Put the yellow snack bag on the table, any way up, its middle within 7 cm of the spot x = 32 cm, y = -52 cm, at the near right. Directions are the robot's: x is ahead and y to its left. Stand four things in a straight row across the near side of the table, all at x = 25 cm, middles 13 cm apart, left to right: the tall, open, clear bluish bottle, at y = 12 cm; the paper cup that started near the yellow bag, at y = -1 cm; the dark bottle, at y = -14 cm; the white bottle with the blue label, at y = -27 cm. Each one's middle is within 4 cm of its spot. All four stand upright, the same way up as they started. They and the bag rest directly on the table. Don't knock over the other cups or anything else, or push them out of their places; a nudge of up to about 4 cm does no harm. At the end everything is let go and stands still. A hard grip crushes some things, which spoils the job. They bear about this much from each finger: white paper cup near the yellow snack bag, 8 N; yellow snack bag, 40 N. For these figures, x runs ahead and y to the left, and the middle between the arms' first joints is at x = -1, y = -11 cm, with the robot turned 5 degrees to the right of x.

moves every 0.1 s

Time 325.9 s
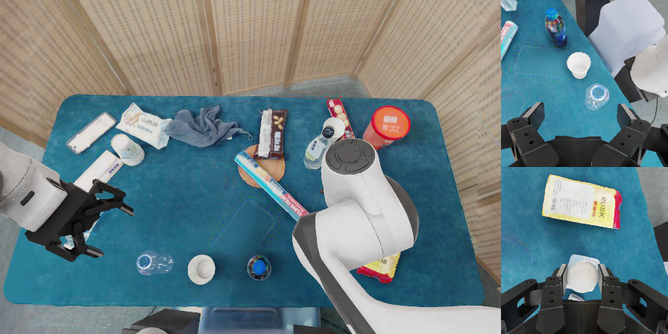C570 R560673276529595487473495404035e554547185 L433643266543587475449500414085e434550172

R473502469505502500490
R473502468505502499490
R472502467505502499490
R468503464504502500490
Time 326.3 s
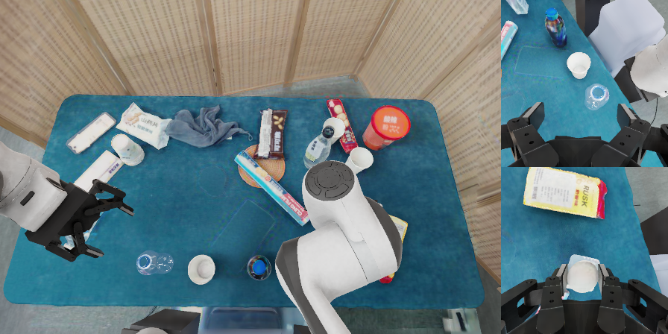C570 R553674269529595488473496404035e553547179 L433643266543587475449500414085e434550172

R475502471504502499490
R474502469504502499490
R476502469504502499490
R480501473503502499490
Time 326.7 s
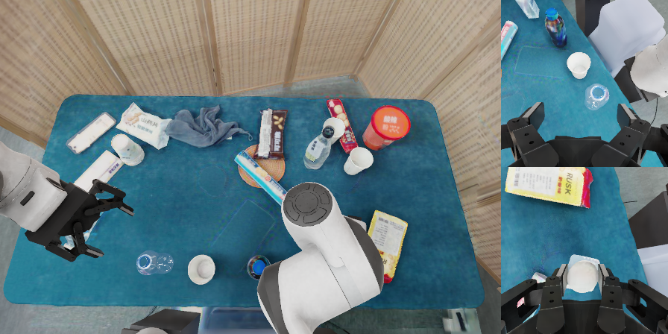C570 R544675260529595489474497404035e552547172 L433643266543587475449500414085e434550172

R482505474503502499490
R485507477503502499490
R489507482503502499490
R492510487503502499490
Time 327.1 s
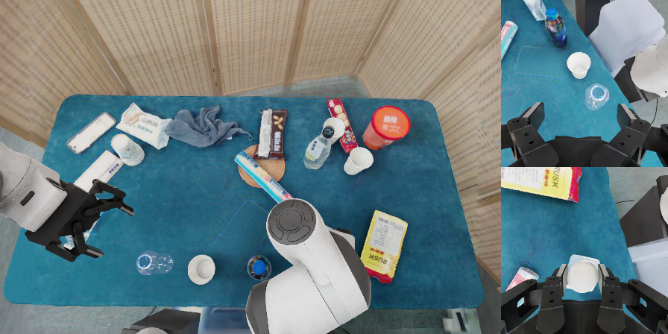C570 R539677254530595489474496404035e552548169 L433643266543587475449500414085e434550172

R494512491504502500490
R495514493504502500490
R495513495504502501490
R495514496504502501490
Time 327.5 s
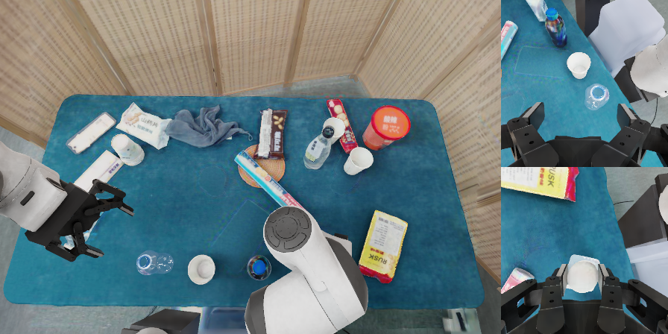C570 R539678253530595489474497404035e552548169 L433643266543587475449500414085e434550172

R495514498504502501490
R495514499503502500490
R495515499503502500490
R495517500503502500490
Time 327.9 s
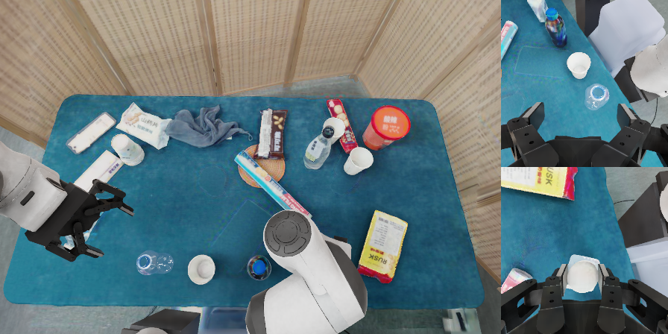C570 R539680252530595490473498404035e552548169 L433643266543587475449500414085e434550172

R495516501503502500490
R496515501
R497512502
R497510502502501500540
